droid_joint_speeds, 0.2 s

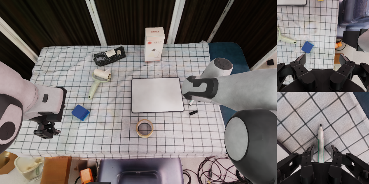R joints -7 29 -2 -125 3 154 -19, 545 -336 20, -1 0 -100, -60 -80 0, 43. L joints 1 -41 1 -153 1 112 44, 332 261 318, 1 0 -100, -100 -4 -1, 85. Camera 198 -31 836, 42 3 -91, 2 -100 -2

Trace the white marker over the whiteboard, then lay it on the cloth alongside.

[0.00, 0.00, 0.00, -0.01, 0.00, 0.00, 0.00, 0.51, 0.00, 0.00, 0.00, 0.00, 0.00, 0.00, 0.00, 0.00]
